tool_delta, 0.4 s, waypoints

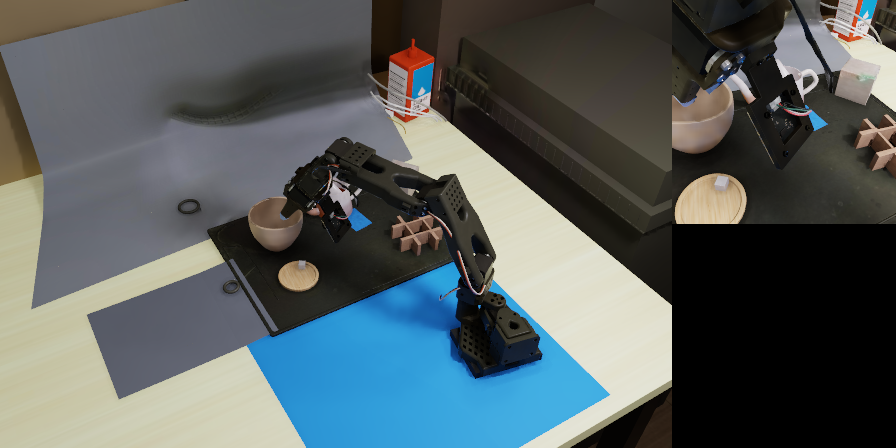R -74 657 772, -45 85 27, 50 -1 87, 18. Camera 758, 0 66 75, 100 0 0

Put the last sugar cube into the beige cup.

R462486502503476491500
